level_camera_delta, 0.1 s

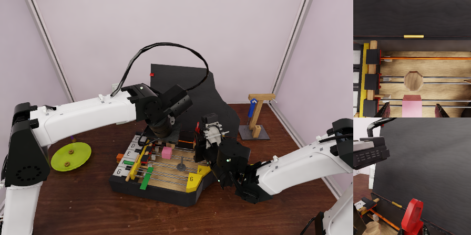R 70 431 460, -35 1 94, 94 0 35, 18. L -34 456 465, 11 87 48, 97 0 -24, 50. Camera 630, 0 62 78, 100 1 0

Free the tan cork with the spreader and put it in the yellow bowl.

R499506498498500497482 L500500500500500500501
